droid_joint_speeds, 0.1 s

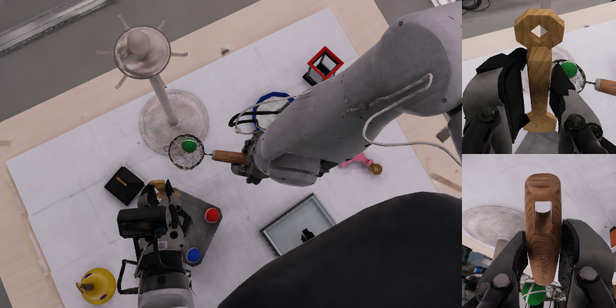R joints 16 -86 -70 -96 -150 -17 -3, 374 -87 97, 25 18 -95, -82 56 -10, 23. L joints 105 -70 -58 -113 83 16 -5, 369 76 237, 91 -34 -25, -34 -94 2, 14. Camera 195 35 1134, 19 -10 -98, -45 -89 0

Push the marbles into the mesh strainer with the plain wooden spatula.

[0.02, 0.34, -0.04, -0.33, 0.24, -0.28, 0.15, 0.93, 0.00, 0.00, 0.00, 0.00, 0.00, 0.00, 0.00, 1.00]
